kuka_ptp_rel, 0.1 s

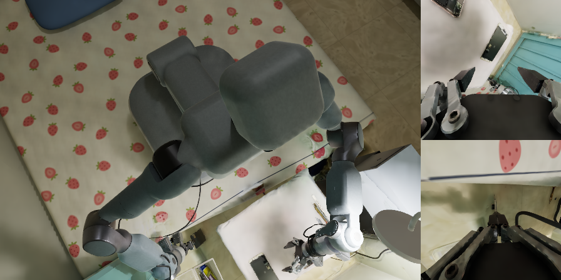R joints -58 28 -22 74 -96 39 12, 247 -359 104, 3 41 -91, 7 91 41, 2. L joints 25 -65 17 -91 -152 17 -70, 472 -62 382, 7 -61 -79, 51 -66 55, 92. Camera 124 -184 1516, -19 12 -98, 54 84 0

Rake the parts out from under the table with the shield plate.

R: PTP_REL {A1 1.47, A2 -0.67, A3 -2.39, A4 0.10, A5 1.07, A6 -0.86, A7 -0.28}
R: GRIP(0.0)
L: GRIP(92.3)
